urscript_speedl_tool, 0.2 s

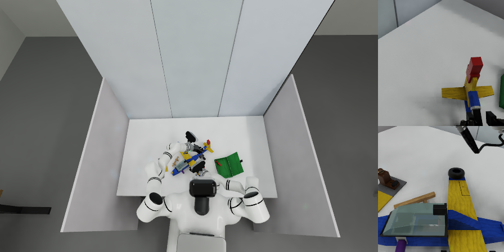R 12 1459 416, -37 77 52, 81 -1 59, 58. L 63 1419 533, 57 79 23, 58 -18 -80, 24. Camera 1522, -2 89 46, 100 2 0

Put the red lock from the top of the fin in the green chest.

speedl(in_tool([0.000, 0.000, 0.000, 0.00, 0.00, 0.00]), a=5) # right
rq_move(0) # right
speedl(in_tool([-0.004, 0.003, 0.000, 0.00, -0.02, 0.00]), a=5) # left
rq_move(155) # left
